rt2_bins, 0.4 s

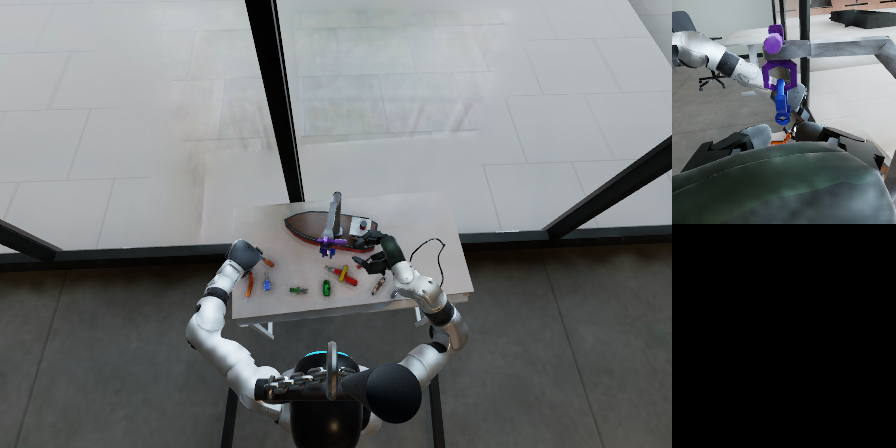R 312 -74 310, 10 98 -19, 99 -11 -7, 20, tips -29 72 131, -24 94 129, -57 44 58. L 365 257 96, 9 23 -97, 69 -72 -10, 26, tips 23 60 122, 23 89 125, 50 34 46. Camera 26 -8 1100, 42 -2 -91, -2 -100 1

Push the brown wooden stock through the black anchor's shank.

0 128 128 128 128 128 128 186 128 128 128 128 128 128 128 128 128 128 128 127 128 128 128 165 128 128 128 128 128 128 128 128 128
